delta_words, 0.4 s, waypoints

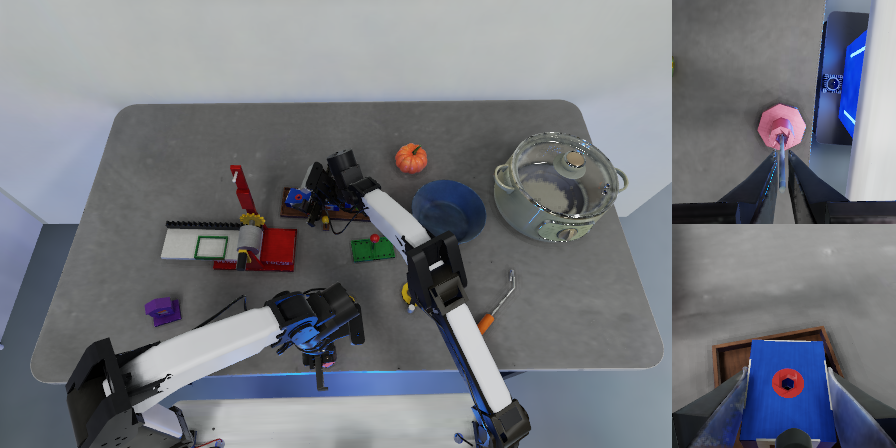R -92 889 545, -75 62 24, 29 -1 96, 46. L -22 818 162, 16 99 2, 11 0 -99, 6. Camera 914, 0 88 47, 100 0 0

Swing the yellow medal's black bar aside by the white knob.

R right 0 open 11 L right 0 open 14
